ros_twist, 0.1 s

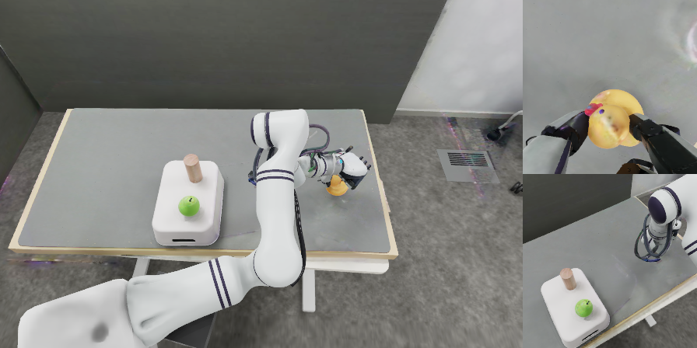R 435 -124 77, -1 0 -100, 56 -83 -1, 33, tips 26 41 154, 27 100 158, 2 70 89, -17 70 84, -36 71 81. Camera -200 -18 1003, 55 12 -83, 22 -98 0

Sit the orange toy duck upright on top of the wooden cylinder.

twist: {linear: {x: -0.041, y: 0.172, z: 0.183}, angular: {x: -0.01, y: 0.00, z: 0.49}}
gripper: {position: 0.000}
thumb: {thumb_x: 0.000, thumb_y: 0.000, thumb_z: 0.000}
index: {index_x: 0.000, index_y: 0.000, index_z: 0.000}
middle: {middle_x: 0.000, middle_y: 0.000, middle_z: 0.000}
ring: {ring_x: 0.000, ring_y: 0.000, ring_z: 0.000}
little: {little_x: 0.000, little_y: 0.000, little_z: 0.000}
